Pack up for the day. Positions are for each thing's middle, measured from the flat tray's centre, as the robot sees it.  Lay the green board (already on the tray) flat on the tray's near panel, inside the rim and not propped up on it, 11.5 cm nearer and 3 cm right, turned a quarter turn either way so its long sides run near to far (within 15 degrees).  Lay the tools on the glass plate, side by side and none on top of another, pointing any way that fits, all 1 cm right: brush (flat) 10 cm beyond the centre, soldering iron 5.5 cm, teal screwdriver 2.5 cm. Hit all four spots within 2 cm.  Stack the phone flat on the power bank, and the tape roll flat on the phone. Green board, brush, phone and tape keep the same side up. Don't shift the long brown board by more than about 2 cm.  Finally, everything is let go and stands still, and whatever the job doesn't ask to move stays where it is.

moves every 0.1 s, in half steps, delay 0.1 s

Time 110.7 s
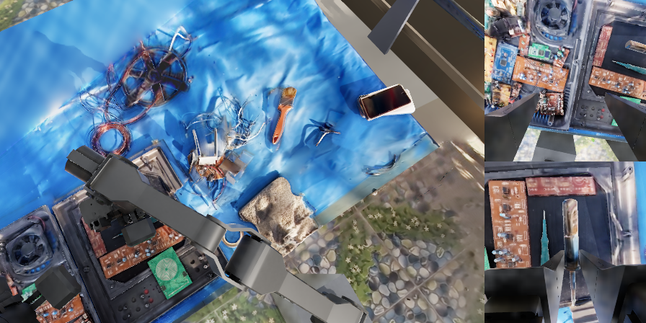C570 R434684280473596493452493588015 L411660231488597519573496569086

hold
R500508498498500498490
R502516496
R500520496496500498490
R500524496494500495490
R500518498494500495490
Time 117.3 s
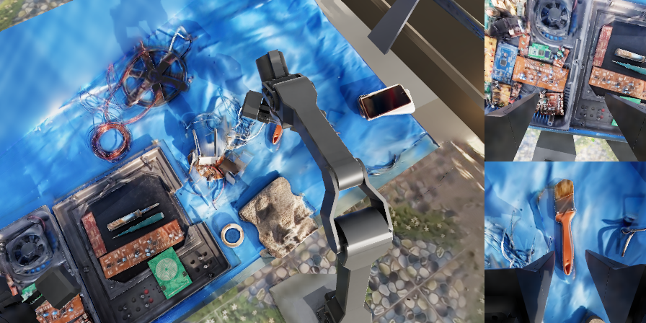C570 R526680338509593534596501471039 L411660231488597519573496569086

R500528504
R498526504
R500526504
R500526504
R500528504
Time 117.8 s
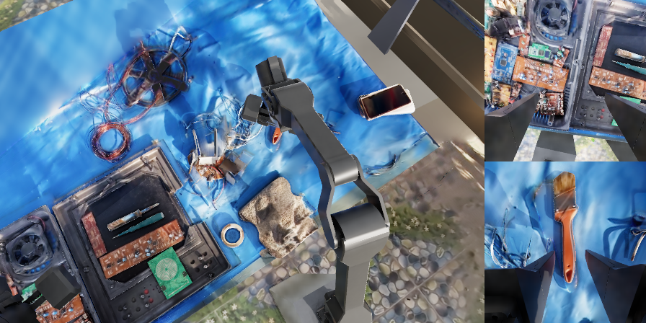C570 R526686340509593534596501471039 L411660231488597519573496569086

R500528502
R498526502
R500526502
R500522500
R500518498
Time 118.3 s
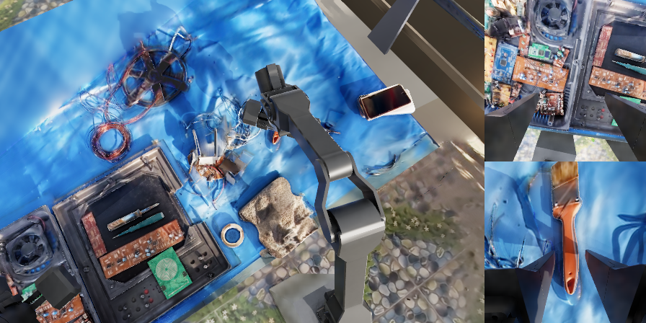C570 R526693340509593534596501471039 L411660231488597519573496569086

R500512498
R498508500
R500504500500498500462
R498504500500498500462
R500502498500500500476
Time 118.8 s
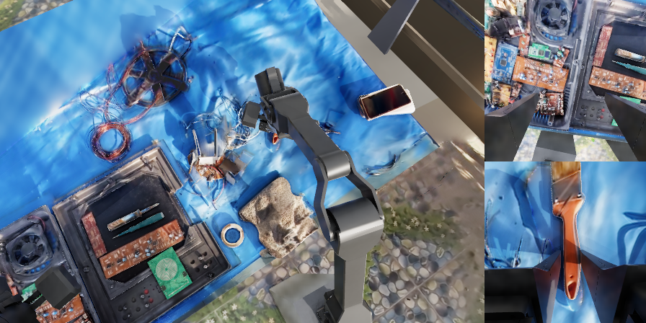C570 R526694340509593535596501472015 L411660231488597519573496569086

R500502498498500500486
R500502498498500500487
R500500498500500500487
R500496498
R500490498
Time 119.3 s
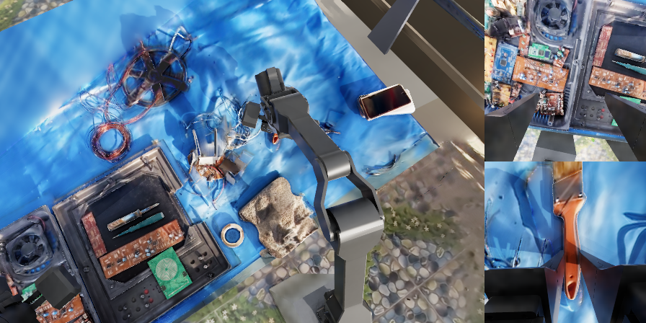C570 R526694340509593535596501472015 L411660231488597519573496569086

R500480498
R500470502
R500476502
R500476500
R498472500
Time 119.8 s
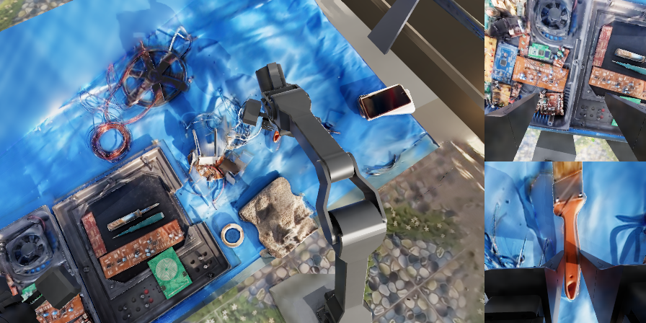C570 R526690340509594534596501472015 L411660231488597519573496569086

R498476500
R500476500
R500472500
R500476502
R498478500
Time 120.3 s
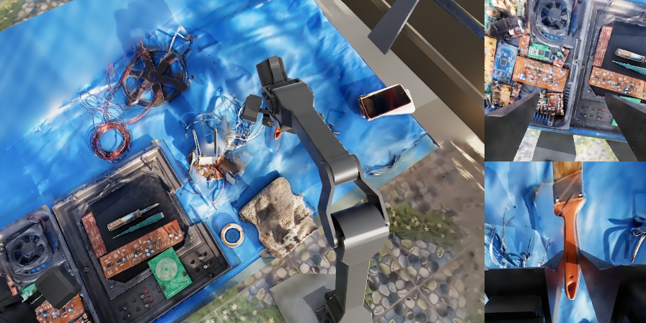C570 R526684340509593534596501472015 L411660231488597519573496569086

R498474500
R498478500
R500476500
R500472500
R500476500
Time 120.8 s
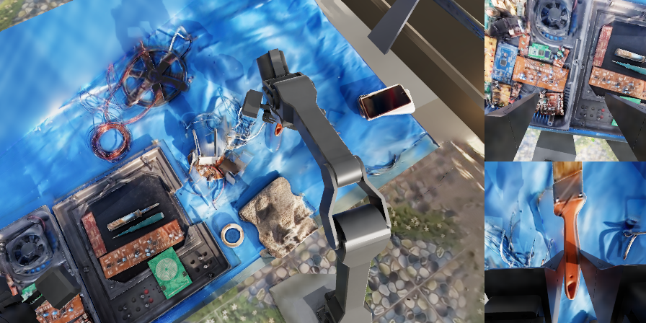C570 R526679340509594534596501472015 L411660231488597519573496569086

R498490500
hold
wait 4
R496498502500498500490
R486498501498490500490
R470500497496480500490
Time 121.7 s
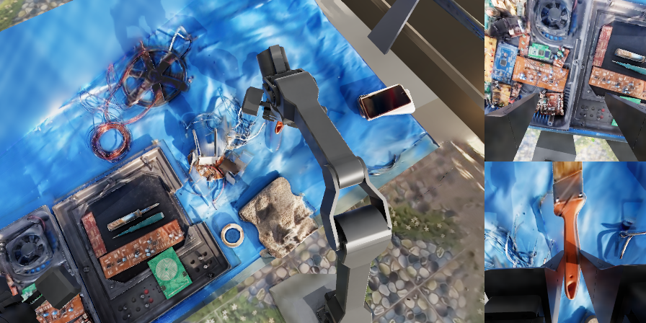C570 R525677340508593534596501474015 L411660231488597519573496569086

R452502495496470500490
R440502494496462498490
R429502489496452498490
R417502484494444497490
R410502479494440497490
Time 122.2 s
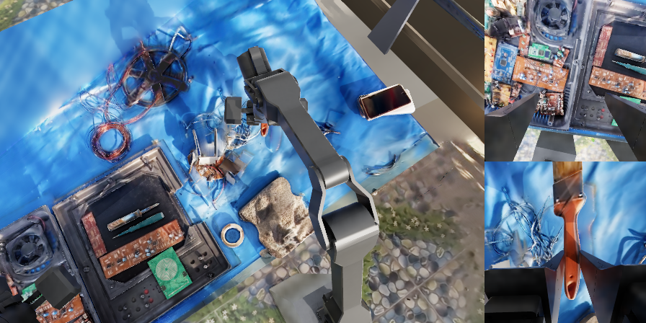C570 R510678337497595531600500510015 L411660231488597519573496569086

R402500474496434498490
R397502468498430498490
R393504461498426498490
R390502455498422498490
R393500449500422500490
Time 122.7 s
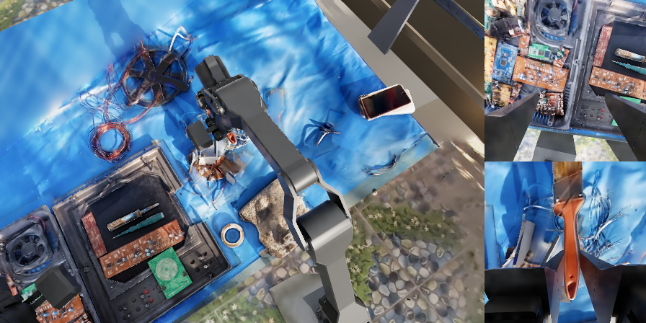C570 R484678329481596521575500566015 L411660231488597519573496569086

R395500441502422502490
R398498437504424502490
R402500434506424503490
R408498433506428505490
R416498431505432507490
